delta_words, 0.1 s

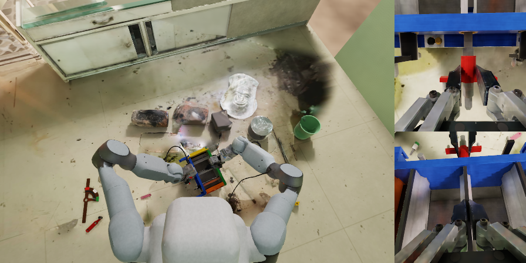R 78 1364 341, -63 71 -30, -42 0 91, 5. L -27 1389 293, 25 96 12, 42 1 -91, 19. Camera 1509, 2 91 41, 100 -2 0

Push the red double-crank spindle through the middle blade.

R right 0 close 2 L right 9 away 5 tipaway 0 close 14
